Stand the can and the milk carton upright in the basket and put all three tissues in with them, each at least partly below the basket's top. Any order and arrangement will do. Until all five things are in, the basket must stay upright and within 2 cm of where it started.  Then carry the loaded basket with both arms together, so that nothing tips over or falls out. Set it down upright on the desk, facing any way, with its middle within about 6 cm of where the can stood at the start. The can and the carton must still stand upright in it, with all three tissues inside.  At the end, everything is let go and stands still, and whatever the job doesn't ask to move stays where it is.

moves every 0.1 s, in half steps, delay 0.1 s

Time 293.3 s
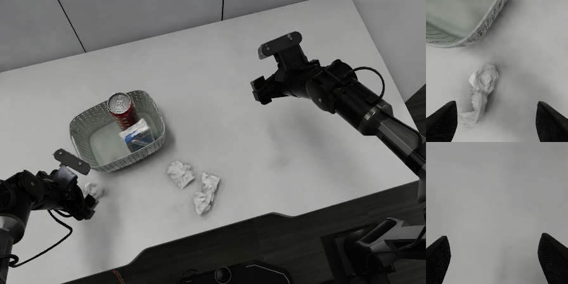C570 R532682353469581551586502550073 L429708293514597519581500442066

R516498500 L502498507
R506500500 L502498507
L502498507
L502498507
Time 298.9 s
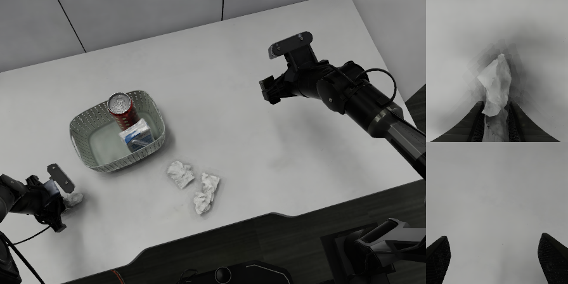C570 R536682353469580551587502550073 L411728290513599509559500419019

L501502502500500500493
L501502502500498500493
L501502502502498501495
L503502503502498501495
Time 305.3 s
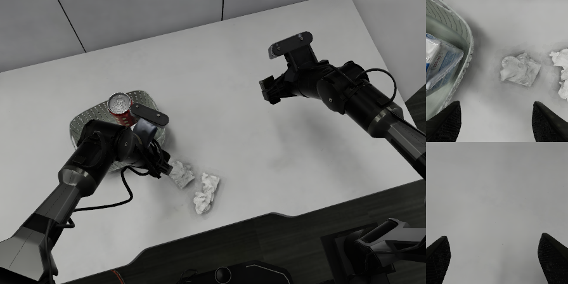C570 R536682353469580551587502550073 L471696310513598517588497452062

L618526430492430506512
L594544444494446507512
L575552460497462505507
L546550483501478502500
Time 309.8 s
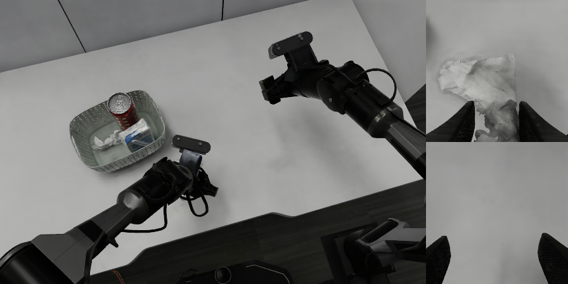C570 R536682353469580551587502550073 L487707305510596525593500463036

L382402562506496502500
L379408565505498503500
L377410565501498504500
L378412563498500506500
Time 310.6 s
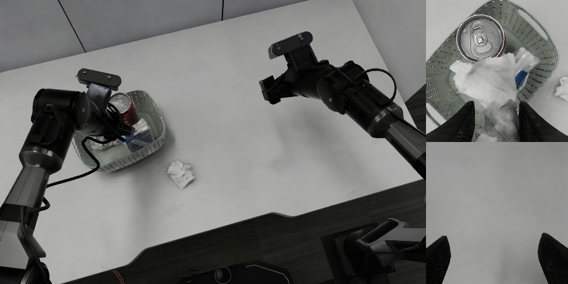C570 R536682353469580551587502550073 L445682327503596526595506469036

L437554533483502502500
L453582527484502500500
L475602516482502497500
L490608514485500496500
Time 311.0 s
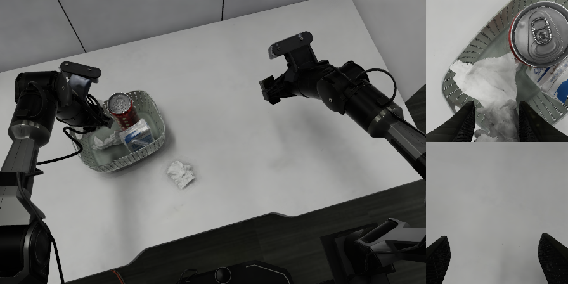C570 R536682353469580551587502550073 L433693332501599515595504468036

L500608508491500495500
L503608505
L505588505
L505570505
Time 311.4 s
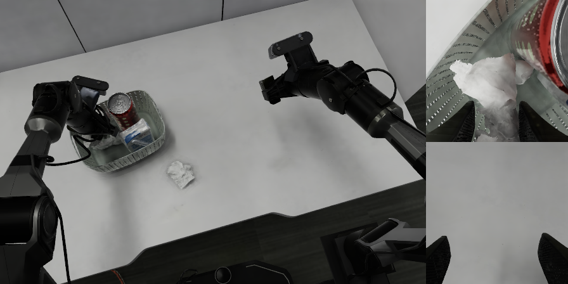C570 R536682353469580551587502550073 L432711332502600509595501468036

L505538505
L505516505
L505502503
L504500501
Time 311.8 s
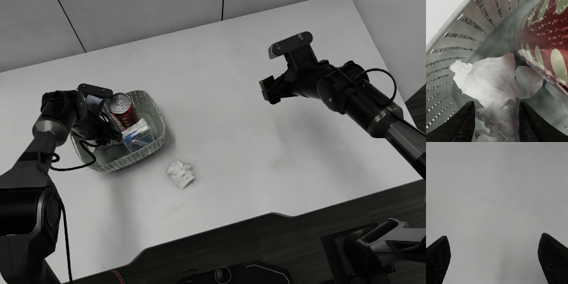C570 R536682353469580551587502550073 L432718333502600510595502467036

L504500501
L504500501
L504498501
L504498501
L504500501
L504500501
L504500501
L504500501
L504500501501500498506
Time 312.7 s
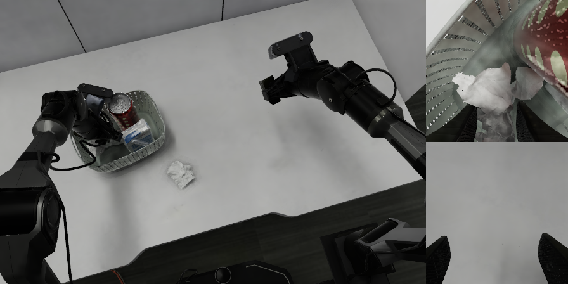C570 R536682353469580551587502550073 L432718333502599510594501467032

L504498501
L502498501501500498506
hold
L502500501500500500506
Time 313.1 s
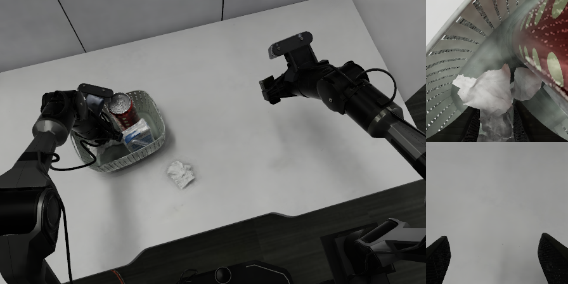C570 R536682353469580551587502550073 L433718333503599510594501467027

hold
L502498501500498500506
hold
L500500500500500500519
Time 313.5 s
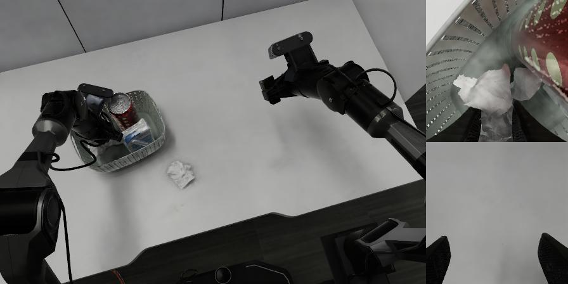C570 R536682353469580551587502550073 L433718333503599510594501467025

L498500499500500500519
L501476498500500500510
L503452497
L515418491
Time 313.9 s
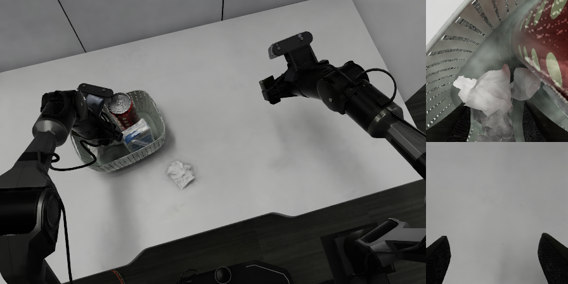C570 R536682353469580551587502550073 L433717333503599510594501467043

L524390488502502499500
L550388474504510499508
L570398463507518498508
L597426447509528496517
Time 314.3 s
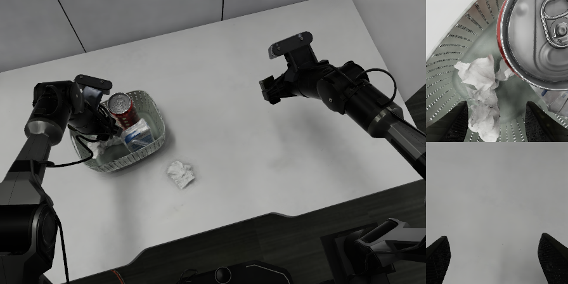C570 R536682353469580551587502550073 L437703330504599511593500465049

L613450433510534494514
L630480423508540494521
L639496423510542492515
L633516430513540491520
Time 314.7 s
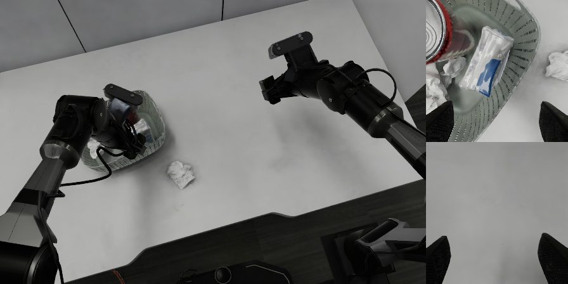C570 R536682353469580551587502550073 L456696319509599514585500447075

L625532434513536491514
L598548452510524492515
L573558466507514496509
L544554483507506498500
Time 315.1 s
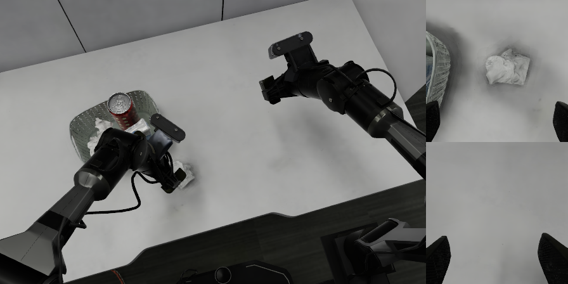C570 R536682353469580551587502550073 L475702308515598516573500431098

L525552492
L511532499
L504516501
L504504501
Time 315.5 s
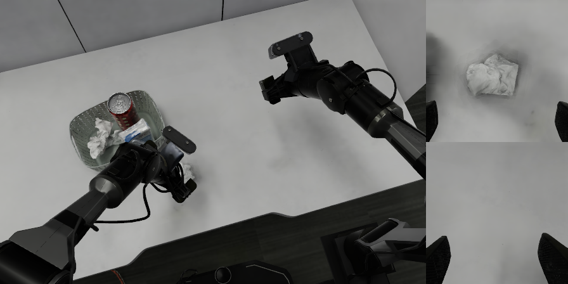C570 R536682353469580551587502550073 L479710306516597518572501430099

hold
hold
hold
hold
hold
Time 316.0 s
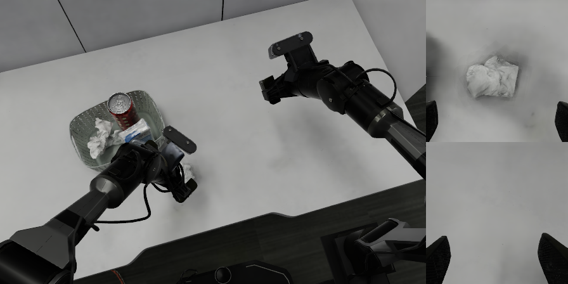C570 R536682353469580551587502550073 L479710307516597518572501430099

hold
hold
hold
L499528502503498497500
L500556506506498491500
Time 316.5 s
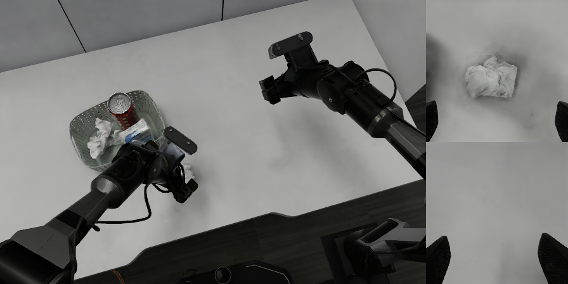C570 R536682353469580551587502550073 L480710307516597518572501430099

L507584514508498492500
L513598522508496492500
L514582524508496494500
L512562524505496495500
